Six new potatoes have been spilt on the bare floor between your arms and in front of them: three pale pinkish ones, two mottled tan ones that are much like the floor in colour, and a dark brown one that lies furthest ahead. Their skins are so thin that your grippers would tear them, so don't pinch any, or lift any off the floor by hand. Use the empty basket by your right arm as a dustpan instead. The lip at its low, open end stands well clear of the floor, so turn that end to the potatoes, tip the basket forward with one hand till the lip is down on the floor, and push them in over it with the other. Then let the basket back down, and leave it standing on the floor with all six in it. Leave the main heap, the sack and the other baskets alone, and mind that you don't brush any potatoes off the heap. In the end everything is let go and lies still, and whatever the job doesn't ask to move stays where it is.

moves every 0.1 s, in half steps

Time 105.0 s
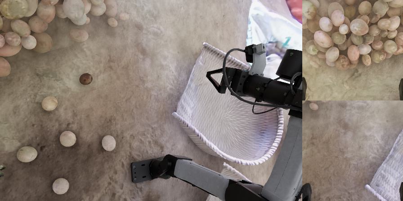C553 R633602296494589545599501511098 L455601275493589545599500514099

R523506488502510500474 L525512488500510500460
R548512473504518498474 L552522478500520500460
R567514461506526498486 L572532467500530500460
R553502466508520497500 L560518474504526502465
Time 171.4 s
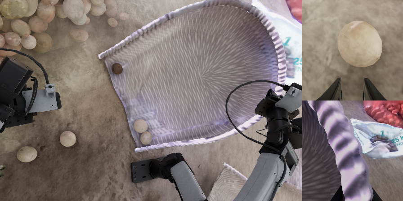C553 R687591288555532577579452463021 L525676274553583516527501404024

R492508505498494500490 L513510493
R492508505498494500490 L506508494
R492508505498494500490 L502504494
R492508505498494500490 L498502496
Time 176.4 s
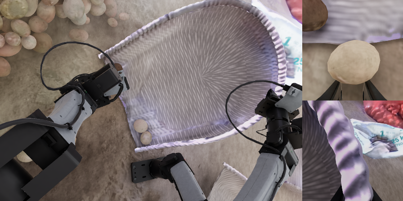C553 R686591288555532577579452463021 L576677292559575529544500410025

R492508505496494502490 L511512513
R492508505498494502490 L511512513
R492508505498494500490 L511512513
R492508505498494502490 L509508511
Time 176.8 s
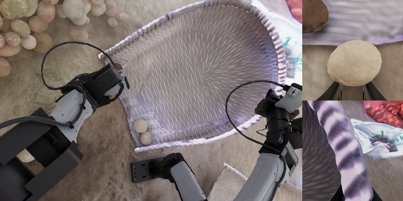C553 R686591288555532577579452463021 L577677293559575529544500410025

R492508505498494502490 L506506506
R492508505498494502490 L502506504
R492510505498494502490 L500506502
R492508505498494502490 L502506502
R492508505498494502490 L514488507495500508500
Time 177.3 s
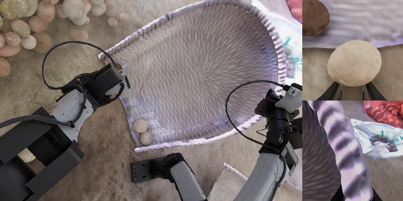C553 R686591288555532577579452463021 L577677293559575529544500410025

R492508505498494502490 L527472514493500514500
R492508505498494502490 L539456519491500519500
R492510505496494502490 L550438524495502518500
R492510505496494502490 L562424530501502508500
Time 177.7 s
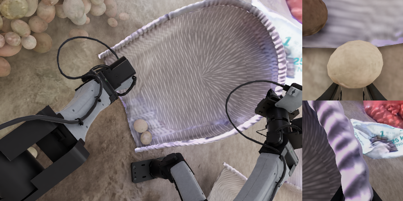C553 R686591288555532577579452463021 L577676293544588520545498411025

R492510505498494502490 L572414537508502497500
R492510505498494502490 L579402542517504481500
R492510505496494502490 L579396542520502473500
R492510505496494502490 L541414521513500479500
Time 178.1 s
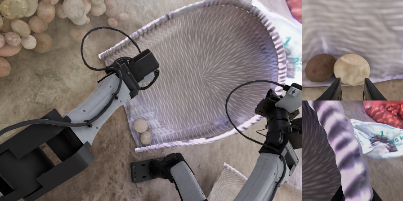C553 R687591288555532577579452463021 L589663299550583526544501410025

R492510505498494502490 L514434507505500484500
R492510505498494502490 L479458481503504492500
R492510505496494502490 L457464459500510494500
R492510505496494502490 L440466442500512494500
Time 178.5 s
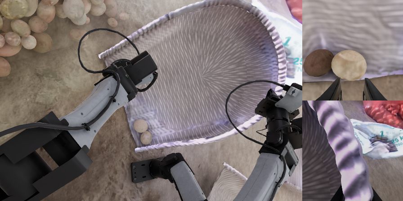C553 R687591288555532577579452463021 L586664296549583524544500410025

R492510505496494502490 L440454440505516492500
R492510505498494502490 L444448442507518488500
R492510505498494502490 L448452446507518488500
R492510505496494502490 L444460446507520490500
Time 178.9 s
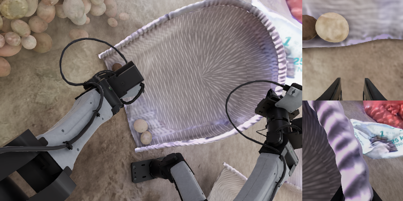C553 R687591288555532577579452463021 L576663285551584521538500408025

R492510505496494502490 L440466446505520492500
R492510505498494502490 L438470444505518492500
R492510505498494502490 L438470442505518492500
R492510505496494502490 L438472440505520492500
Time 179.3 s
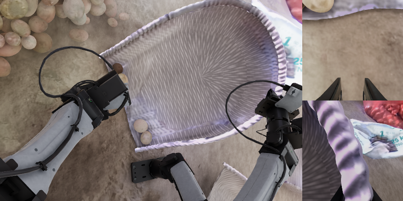C553 R687591288555532577579452463021 L565663276551584517532500405025

R492510505496494502490 L440474442505520492500
R492510505498494502490 L438478442502520494500
R492510505498494502490 L436482437502520494500
R492510505496494502490 L436484437502518494500
